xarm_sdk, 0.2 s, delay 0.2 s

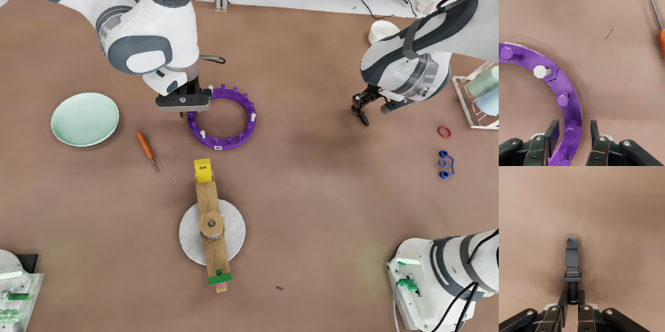R 509 -454 19, 9 4 -99, -40 92 0, 16. L 442 100 51, -1 1 -100, -8 100 1, 40. Camera -3 7 706, 38 -11 -92, -4 -99 10
right.set_servo_cartesian([508.9, -454.3, 19.1, 179.9, 5.8, -156.4])
right.set_gripper_position(150)
left.set_servo_cartesian([442.3, 100.5, 50.7, 179.4, -0.5, -175.3])
left.set_gripper_position(387)

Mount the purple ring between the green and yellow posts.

right.set_servo_cartesian([508.8, -454.4, 19.0, 180.0, 5.8, -156.5])
right.set_gripper_position(3)
left.set_servo_cartesian([445.4, 97.4, 26.2, 180.0, 0.2, -174.4])
